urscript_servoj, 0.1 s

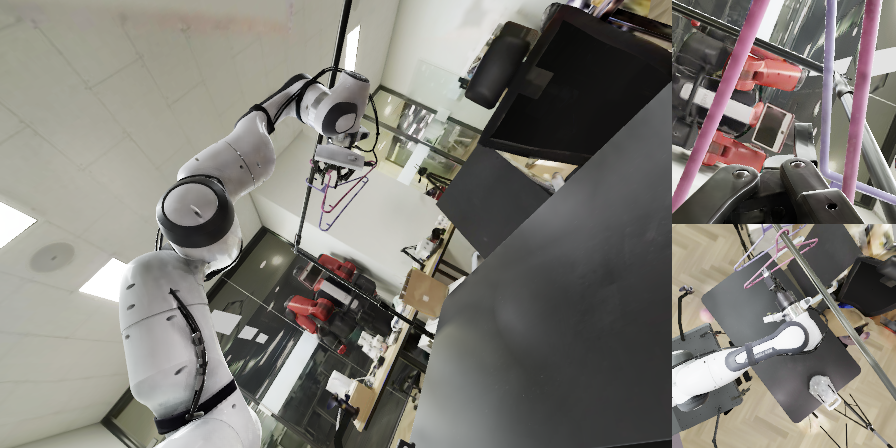R joints -26 34 13 -68 80 79 -35, 704 71 630, 4 100 0, -37 2 93, 38. Camera 24 -481 378, 68 71 19, 47 -23 -85
servoj([-0.4561, 0.6010, 0.2285, -1.1954, 1.4040, 1.3814, -0.6133])
rq_move(141)

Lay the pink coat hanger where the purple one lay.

servoj([-0.4905, 0.6533, 0.2252, -1.1161, 1.3931, 1.3176, -0.5850])
rq_move(140)
